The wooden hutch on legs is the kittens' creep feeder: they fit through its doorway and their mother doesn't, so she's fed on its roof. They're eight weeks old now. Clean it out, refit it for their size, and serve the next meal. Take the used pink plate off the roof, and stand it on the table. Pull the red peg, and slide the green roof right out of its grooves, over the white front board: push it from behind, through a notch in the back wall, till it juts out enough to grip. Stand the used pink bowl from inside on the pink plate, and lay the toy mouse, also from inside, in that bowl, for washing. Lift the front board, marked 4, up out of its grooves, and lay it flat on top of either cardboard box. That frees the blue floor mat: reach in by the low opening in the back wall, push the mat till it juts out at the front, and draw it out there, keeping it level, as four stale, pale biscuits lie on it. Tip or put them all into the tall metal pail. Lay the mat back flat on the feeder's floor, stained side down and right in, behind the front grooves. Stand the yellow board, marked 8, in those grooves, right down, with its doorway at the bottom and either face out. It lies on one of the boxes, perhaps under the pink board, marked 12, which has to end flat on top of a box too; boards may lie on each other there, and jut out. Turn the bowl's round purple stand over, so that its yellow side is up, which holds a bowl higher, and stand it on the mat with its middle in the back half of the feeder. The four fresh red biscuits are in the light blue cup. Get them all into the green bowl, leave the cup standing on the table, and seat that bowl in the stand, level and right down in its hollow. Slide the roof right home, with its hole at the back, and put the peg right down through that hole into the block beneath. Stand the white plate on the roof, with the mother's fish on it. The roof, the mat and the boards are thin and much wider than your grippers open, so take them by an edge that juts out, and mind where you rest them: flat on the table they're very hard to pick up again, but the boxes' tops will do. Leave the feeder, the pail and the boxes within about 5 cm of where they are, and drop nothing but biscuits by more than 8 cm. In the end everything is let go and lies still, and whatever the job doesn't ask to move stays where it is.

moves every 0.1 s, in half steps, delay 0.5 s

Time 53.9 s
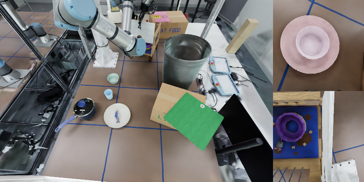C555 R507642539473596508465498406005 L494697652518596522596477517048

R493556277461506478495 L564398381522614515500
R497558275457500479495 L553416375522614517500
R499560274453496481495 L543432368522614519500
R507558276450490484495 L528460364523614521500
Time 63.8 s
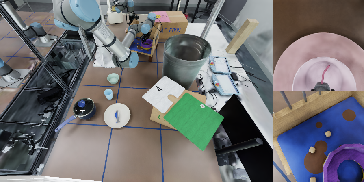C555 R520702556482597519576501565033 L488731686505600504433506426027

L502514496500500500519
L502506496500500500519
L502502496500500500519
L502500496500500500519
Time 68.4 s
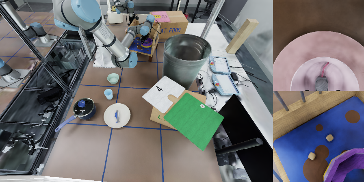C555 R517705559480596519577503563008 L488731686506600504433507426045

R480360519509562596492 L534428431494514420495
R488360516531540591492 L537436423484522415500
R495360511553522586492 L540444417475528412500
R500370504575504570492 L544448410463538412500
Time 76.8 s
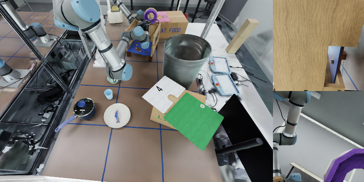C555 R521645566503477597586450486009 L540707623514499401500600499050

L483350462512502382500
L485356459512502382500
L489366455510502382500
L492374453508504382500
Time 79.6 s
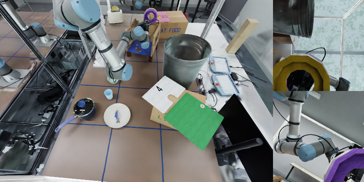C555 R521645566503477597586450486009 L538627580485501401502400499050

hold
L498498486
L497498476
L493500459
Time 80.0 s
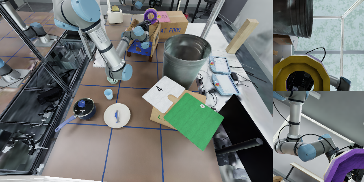C555 R521645566503477597586450486009 L538627579485501401500400499050

L491500443
L490500433
L489502425
L490502431
L491502439
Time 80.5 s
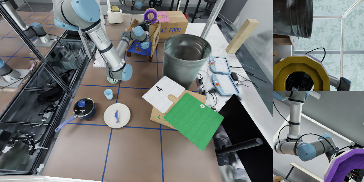C555 R521645566503477597586450486009 L538626578485501401500400499050

L493500457500502500460
L495500472500502500460
L496500484500502500460
L499502494
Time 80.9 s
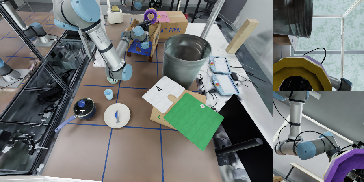C555 R521645566503477597586450486009 L536626570485501401500400499050

L500502498500500500464
L500502498500500500465
L500502500500500500465
hold
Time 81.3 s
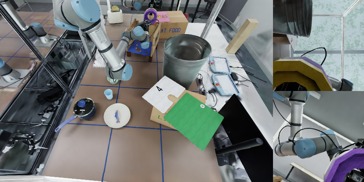C555 R521645566503477597586450486009 L535626564485501401500400499042

R498500500500500500524
R498500500500500500524
R498500500500500500524
R498500500500500500524
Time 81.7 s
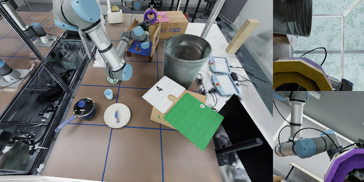C555 R521645566503477597586450486009 L535626564485501401500400499035

R498504482500500500514 L502500516
R498508466 L506500532
R495522428498502496492 L507500558504506498490
R496532396497502492492 L508500580505510493490
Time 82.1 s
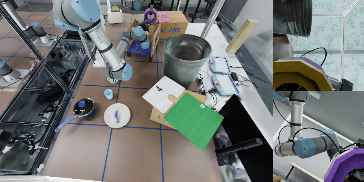C555 R521645566503477597586450486009 L535626563485501401500400499035

R485570371493508475492 L492506588514530484490
R475604356487512457490 L476514587523548473490
R463640357483516446500 L452524566540560463490
R453666363480518438500 L435536546553566455490
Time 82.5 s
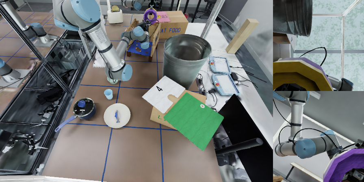C555 R521645565503477597586450486033 L535627565484501401500400499035

R447686377478520434500 L428544525566560450490
R440700388478518434500 L429550509578552446490
R440708402476520432500 L438548501584546446490
R439718411476518432500 L443544499590542447490
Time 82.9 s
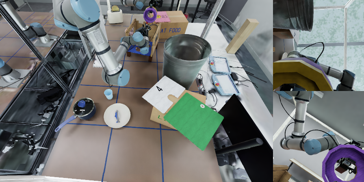C555 R520653551504480598581443484024 L534627573474506404494400495035

R439724425474520431500 L448538502593542451490
R438726437473520427500 L450536504593544453490
R448712466473520427500 L444536503591548451490
R454696489473520427500 L436536502589550449490
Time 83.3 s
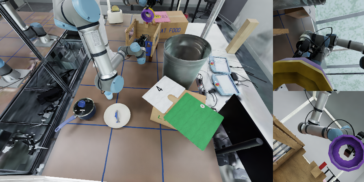C555 R515670537507485599564425484023 L526632577455532416475406478035

R469654512476516436500 L431548496577548438490
R481614528479514446500 L428558488564546426490
R489572527486508463500 L438570485547540422490
R494542521491506477500 L449576480531536422490
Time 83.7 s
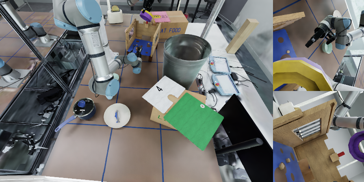C555 R507699527513493599535407489023 L519638576454572449447431451035

R495524513495502489500 L465568480518528433490
R497514506 L478558483510520448490
R496510502 L489540489504512465490
R498506500 L493524495502506480490
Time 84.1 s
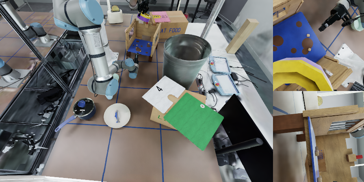C555 R503718527519499598507400497023 L510644576467593486423465446035

R498506500 L498514498501504490490
R498504500 L500506500
L500504500
hold
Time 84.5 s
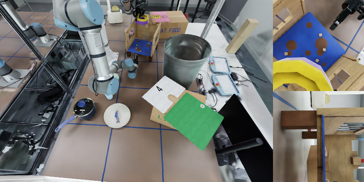C555 R503722529521500598500400500023 L505653574493600499411494455035

hold
hold
R502502518
R504500536
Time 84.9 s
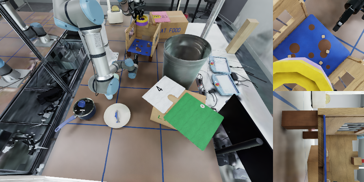C555 R503722529521500598500400500023 L504655573500600500410500457035

R509500557
R513498575
R515498575
R515498571
R512498551500500500478
R508498533500500500478
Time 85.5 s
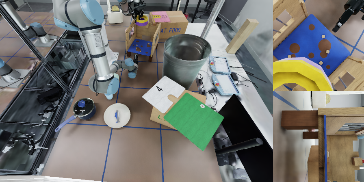C555 R503723531521500598500400500023 L504655573500600500410500457035

R504500518500500500478
R503500508
R500500504500500500492
R500500502500500500495
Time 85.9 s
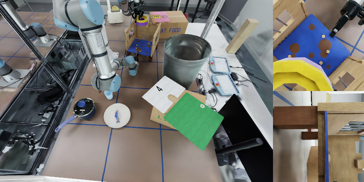C555 R505722539521500598500400500023 L504655574500600500410500457035

R500500502500500500495
R500500502500500500495
R497498490
R493498479
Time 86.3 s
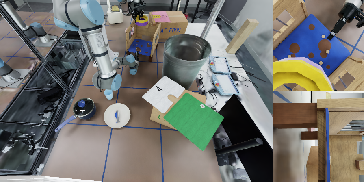C555 R505722542520500598500400500005 L504655574500600500410500457035

R487486461
R482474448
R475450424
R468430405
R462412388
R459402376
R456394368
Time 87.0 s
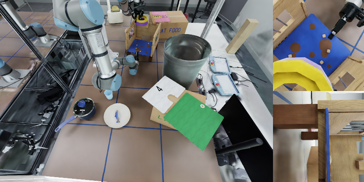C555 R505722540521501598500400501005 L504655574500600500410500457035

R456392364
R456390364
R453388363
R453388363
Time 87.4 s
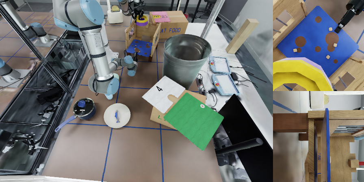C555 R501717532521501598500400501005 L504655574500600500410500457035

R453388363
R453388363
R454388365
R454396367502498500495
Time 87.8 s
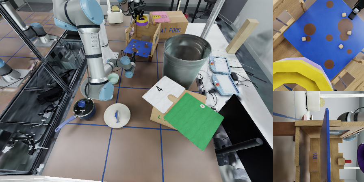C555 R496705516521501598500400501005 L504655573500600500410500457035

R454404371
R455428374
R455450376
R475430390498508498495
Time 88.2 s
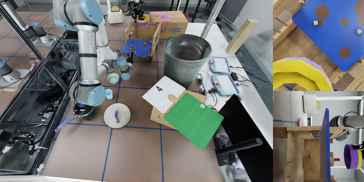C555 R490691498521501598500400501005 L504655573500600500410500457035

R493406404495518495495
R523368437497526492495
R550338466497534492495
R568330492499536492495
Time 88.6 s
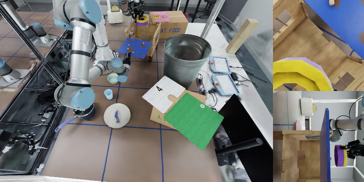C555 R485681482520500598500400500005 L504655573500600500410500457035

R578328511501536492495
R589336522503536494495
R596342529505536495495
R610356529508542497495
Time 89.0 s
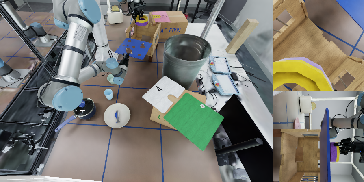C555 R483671471525501597499400502005 L504655573500600500410500457035

R622368530508546497495
R638390526506552499495
R652410522506558501495
R667436516504564503495
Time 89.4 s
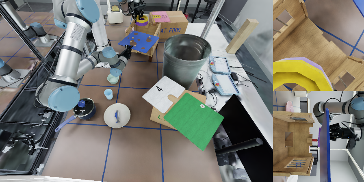C555 R492652471539501592496400503005 L504655573500600500410500457035

R681454513504570503495
R687474510503574506495
R688488508503576506495
R664492505503568506495
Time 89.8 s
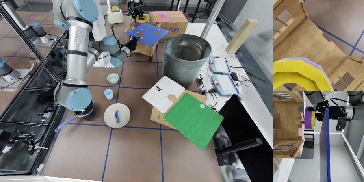C555 R507637475556498583496400501005 L504655573500600500410500457035

R637492502503558506495
R595466499508540515495
R560438497515524524495
R539394489529512539495
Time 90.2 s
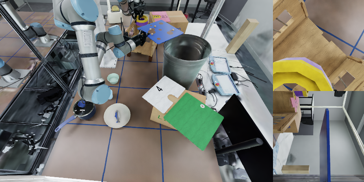C555 R528631478576499565498400500005 L504655573500600500410500457035

R528360483540506550495
R529338476550502561495
R532324468554502566495
R545324456557502570495
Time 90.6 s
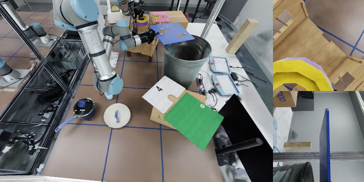C555 R545630478590501544502400499005 L504655573500600500410500457035

R554328447559502571495
R567338436559502571495
R578348426559502571495
R583364422557502570495
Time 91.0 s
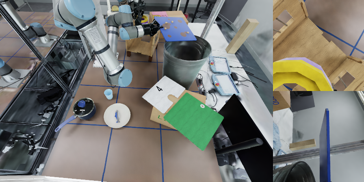C555 R550616477590512542520403485005 L504655573500600500410500457035

R587378419554500566495
R574402429545500555495
R561424438535500544495
R541448457524500529495
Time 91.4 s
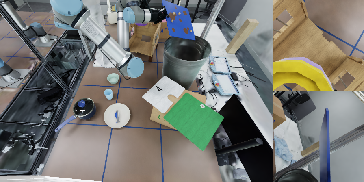C555 R557596472584527546546419463005 L504655573500600500410500457035

R525468473514500518495
R512482484507500509495
R505490491504500503495
R502494496
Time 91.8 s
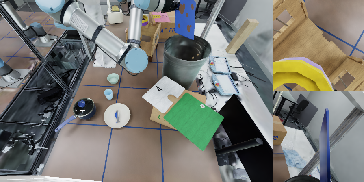C555 R567582463575538553565445448005 L504655573500600500410500457035

R500494496
R500496496
R500496496
R500498496
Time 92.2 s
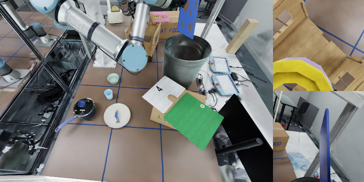C555 R571577459572541556570456444005 L504655573500600500410500457035

R500498496
hold
hold
hold
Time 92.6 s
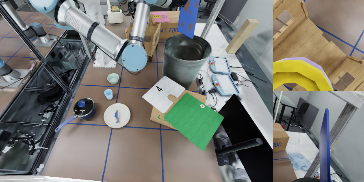C555 R571577459571541557570456443005 L504655573500600500410500457035

R498486498500502502495
R498472500
R492454503512512515495
R487438508521522526495
R471426513534532544495
R456418517544538561495
R430440520557536570495
R408464523567532573495
R390526521573524568495
R375578519574516564495
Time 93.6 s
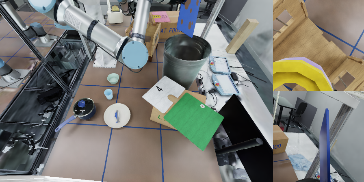C555 R570572459572542555569462439005 L504655573500600500410500457035

R375626513569510554495
R374660511564504549495
R378676507559502541495
R381684502555500538495
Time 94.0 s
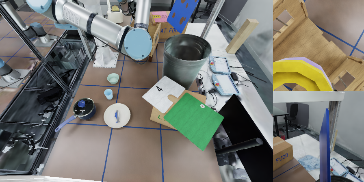C555 R565565461569549554566490426005 L504655573500600500410500457035

R383688502550500534495
R385688502548500532495
R387688501546500533495
R387688499544500533495
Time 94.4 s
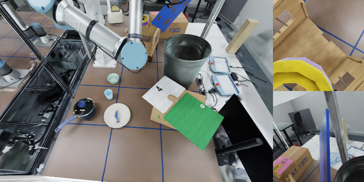C555 R549577462559546566558533425005 L504655573500600500410500457035

R387688499542500533495
R387688499542500533495
R387688501540500533495
R387688501540502533495
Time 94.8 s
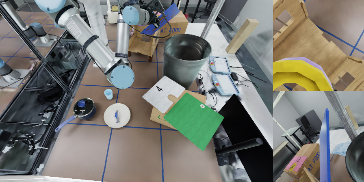C555 R535600462553539575551556435005 L504655573500600500410500457035

R387688501540502533495
R387688501541504535495
R386688504541504535495
R388692503543504537495
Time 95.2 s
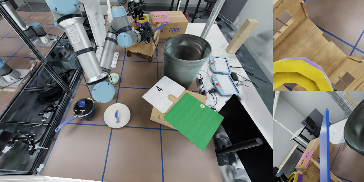C555 R522623462548532582542573446005 L504655573500600500410500457035

R388692509545506537495
R391690513547506539495
R404674524549508536495
R415658532551508536495
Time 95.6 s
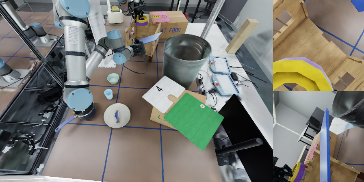C555 R509646463545524586531586460005 L504655573500600500410500457035

R438622538544508531495
R458590539539508526495
R475558529526506517495
R486534522517504510495
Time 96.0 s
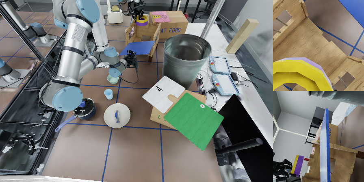C555 R496669464543515589517596476005 L504655573500600500410500457035

R493518513511502505495
R497510508
R498506504
R498504504
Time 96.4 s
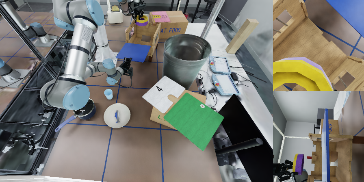C555 R489683468544505589504600493005 L504655573500600500410500457035

R498504502
hold
hold
R504506514
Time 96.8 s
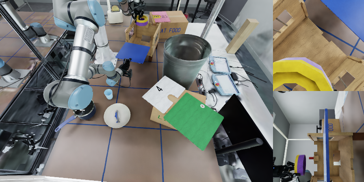C555 R487687470546500589500600500005 L504655573500600500410500457035

R507508525502502500495
R511510539504502500495
R514512551506502499495
R517516554506502499495
R517522556
R519526556
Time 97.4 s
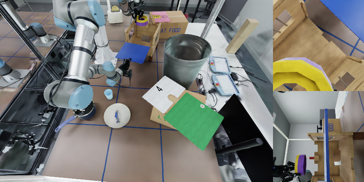C555 R487687471546499589500600501005 L504655573500600500410500457035

R519530556
R522538568
R527546577
R536560598
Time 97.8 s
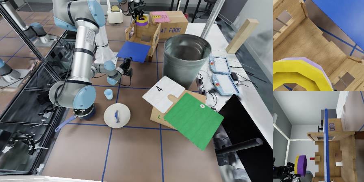C555 R489689476546497589501600503005 L504655573500600500410500457035

R542570618
R546580633
R549584643
R552586647
